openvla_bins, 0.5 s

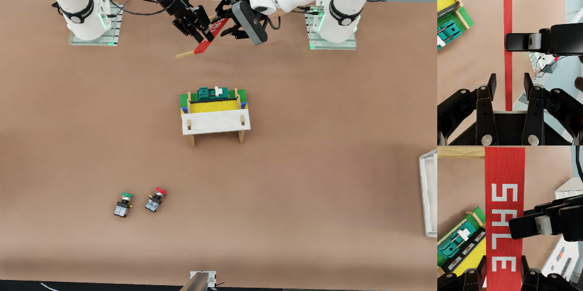R -40 -323 878, 61 58 54, 60 11 -79, 46. L 2 -362 884, -70 8 71, -61 -59 -53, 45. Camera 1033, 0 -34 -94

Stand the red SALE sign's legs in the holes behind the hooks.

128 128 128 128 128 128 16 128 128 128 128 128 128 116
